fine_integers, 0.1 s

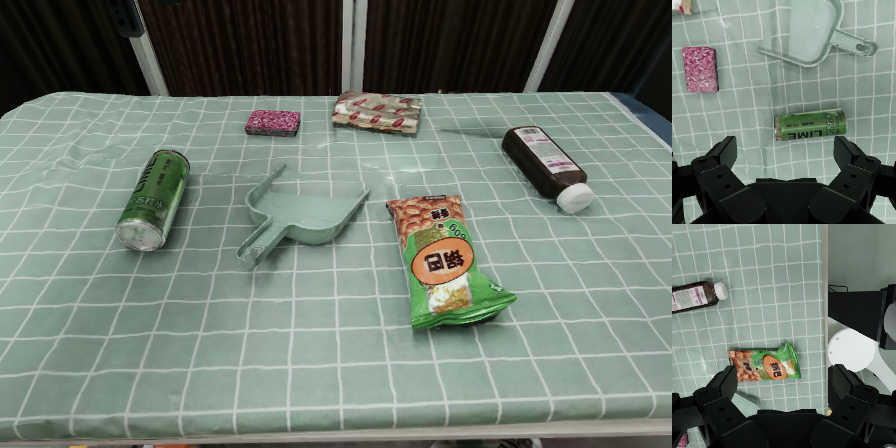R 330 -245 321, 1 1 -100, -100 0 -1, 85. L 505 191 235, 1 1 -100, -100 2 -1, 85. Camera 109 -10 351, 69 3 -72, 4 -100 0
32998,-24514,32089,-22139,22148,-26,8498,50530,19097,23545,-21869,22363,-98,8494

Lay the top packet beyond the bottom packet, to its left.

32997,-24514,32089,-22139,22148,-26,8498,54594,17541,21039,-22049,22291,10,8494
